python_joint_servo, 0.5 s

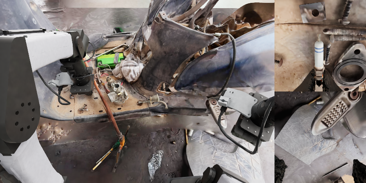R joints -32 61 52 -69 1 -85, 161 -308 129, 16 -13 -98, 77 -61 20, 79. L joints -5 112 75 -53 3 -95, 348 158 21, 0 -5 -100, 100 -1 0, 11. Camera 29 23 556, 50 -8 -86, -8 -100 4
right.servo_j([-0.567, 1.069, 0.900, -1.197, 0.025, -1.482])
right.gripper.move(0.079)
left.servo_j([-0.091, 1.949, 1.307, -0.921, 0.048, -1.665])
left.gripper.move(0.011)

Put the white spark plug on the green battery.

left.servo_j([-0.142, 1.842, 1.432, -1.002, -0.025, -1.106])
left.gripper.move(0.004)
